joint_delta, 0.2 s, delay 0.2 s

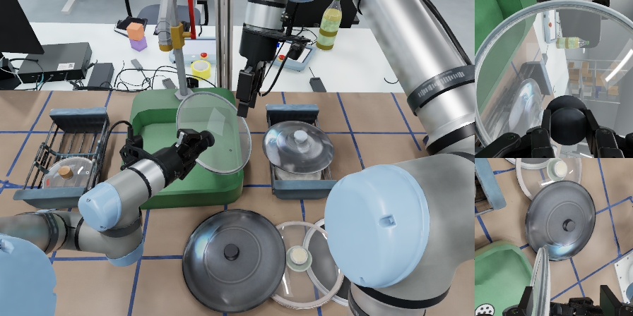R joints 104 -66 51 -55 -77 122, 501 -51 391, -38 15 -91, -86 31 41, 66. L joints -97 -99 -139 39 64 -81, 499 54 284, 78 -54 -30, 24 -18 95, 33. Camera -11 -5 869, 62 -4 -79, -2 -100 3

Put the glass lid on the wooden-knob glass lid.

R611374859206385331501 L691633558001416768468
